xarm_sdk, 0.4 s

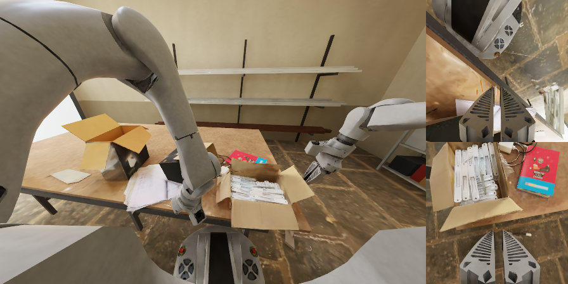R 213 -444 121, 13 18 -98, 94 -33 6, 21. L 119 186 23, 32 35 -88, -67 74 5, 16. Base. Camera -242 24 566, 89 1 -45, 1 -100 0
right.set_servo_cartesian([212.5, -444.4, 121.5, 176.2, -12.1, 71.6])
right.set_gripper_position(149)
left.set_servo_cartesian([119.4, 186.2, 22.8, 176.6, 28.2, -139.2])
left.set_gripper_position(115)
base.move(0.0, 0.0, 0.0)

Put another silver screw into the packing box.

right.set_servo_cartesian([212.5, -444.5, 121.4, 176.2, -12.1, 71.6])
right.set_gripper_position(153)
left.set_servo_cartesian([120.5, 187.3, 19.1, 176.6, 28.1, -139.2])
left.set_gripper_position(129)
base.move(-0.1, 0.0, 0.0)
